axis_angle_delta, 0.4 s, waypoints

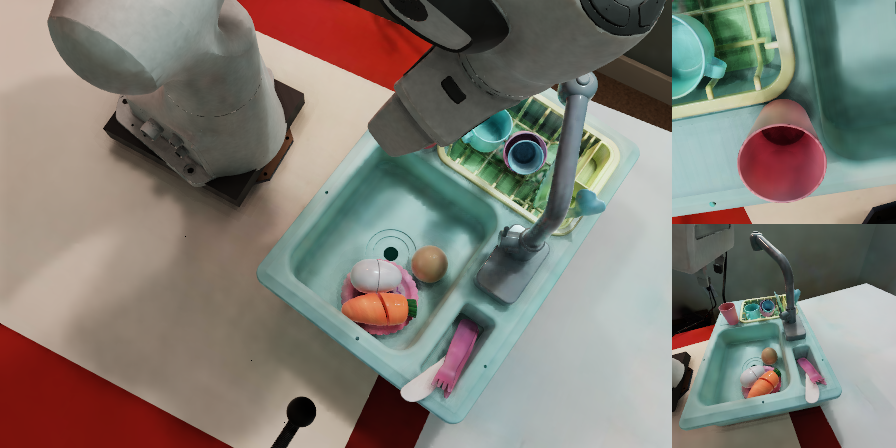R 237 67 249, -31 13 -94, -33 -94 -3, 58. Camera 300 -257 828, -14 25 -96, 87 49 0

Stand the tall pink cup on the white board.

position: -0.6 0.6 -1.5; rotation: 0.12 0.65 -0.75 2.1; gripper: 5.9
